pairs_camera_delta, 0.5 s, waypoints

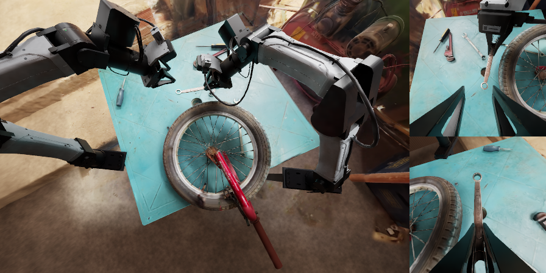R 9 -191 574, -65 32 68, -13 -94 32, 14. L -118 -207 501, 60 -7 79, 38 90 -22, 47. Camera 632, -5 -24 -97

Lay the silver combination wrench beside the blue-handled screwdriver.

R: position x=-23 y=-5 z=-12 rotation rx=+2.7 ry=-11.7 rz=-6.4 grip=-14 | L: position x=+26 y=+26 z=+38 rotation rx=+1.0 ry=+2.6 rz=+5.2 grip=+1
